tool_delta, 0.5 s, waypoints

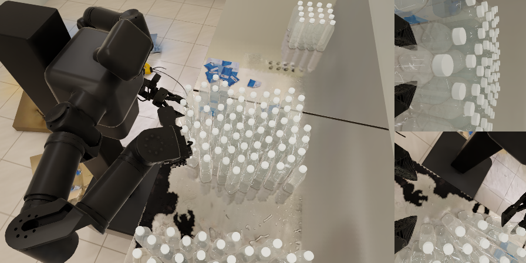R -81 819 432, -11 93 36, 96 0 27, 57. L -56 1014 784, 87 34 -36, -38 0 -93, 50. Camera 1148, 0 84 55, 100 0 0

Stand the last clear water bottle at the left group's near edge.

R500499501500500500501 L494500502500500501515
